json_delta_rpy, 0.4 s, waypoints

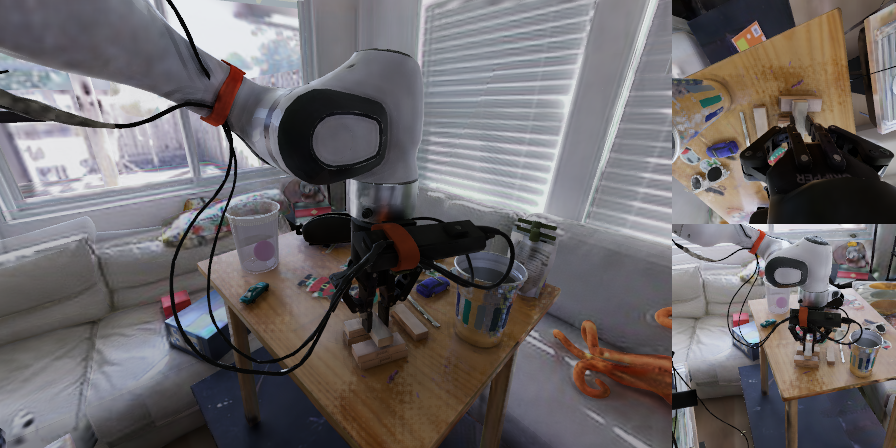R 493 -159 50, -2 -1 -100, -91 42 2, 23. Camera 203 -382 355, 64 67 -38, 71 -70 -3

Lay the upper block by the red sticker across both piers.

{"arm": {"position": {"x": -3.4, "y": 2.0, "z": -1.2}, "rotation": {"roll": 0.5, "pitch": -1.8, "yaw": -0.5}, "grip": 0.00}}
